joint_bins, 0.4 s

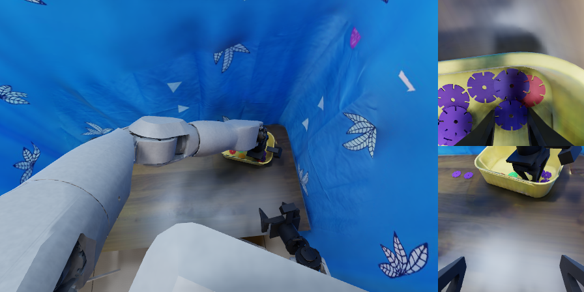R joints 37 -15 15 108 1 -14 16, 297 -71 161, 64 51 -57, 56 -82 -11, 88. L joints 42 18 -88 -51 5 25 40, 534 32 23, 1 -18 -98, -100 0 -1, 30. Torso joints -47. Base. Head 20 66. Camera 137 78 968, 37 13 -92, 35 -94 0

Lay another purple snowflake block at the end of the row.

128 128 128 128 128 128 128 255 137 149 129 84 128 152 137 71 128 128 128 128 128 128
